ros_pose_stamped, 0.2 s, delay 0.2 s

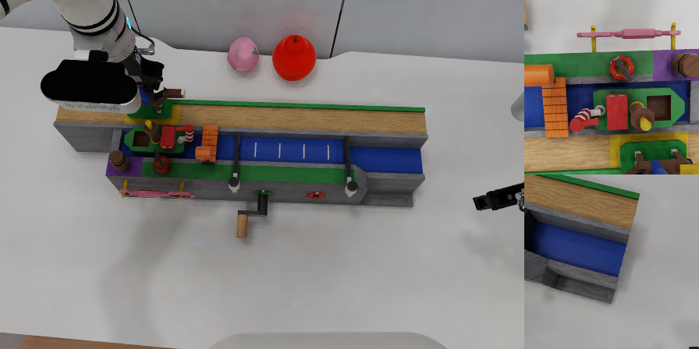R 342 -275 170, 20 7 -98, 34 -94 0, 39. L 481 246 184, 17 0 -98, -3 100 0, 17. Camera 112 40 771, 38 2 -93, 6 -100 0
right_pose: {position: {x: 0.3419, y: -0.2750, z: 0.1701}, orientation: {x: -0.980, y: -0.169, z: -0.105, w: 0.019}}
right_gripper: {position: 0.0394}
left_pose: {position: {x: 0.4815, y: 0.2460, z: 0.1845}, orientation: {x: -0.013, y: 0.996, z: 0.000, w: 0.087}}
left_gripper: {position: 0.0169}

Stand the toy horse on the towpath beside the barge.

right_pose: {position: {x: 0.3417, y: -0.2748, z: 0.1702}, orientation: {x: -0.980, y: -0.169, z: -0.106, w: 0.018}}
right_gripper: {position: 0.0400}
left_pose: {position: {x: 0.4798, y: 0.2465, z: 0.1784}, orientation: {x: -0.007, y: 0.997, z: -0.001, w: 0.082}}
left_gripper: {position: 0.0017}
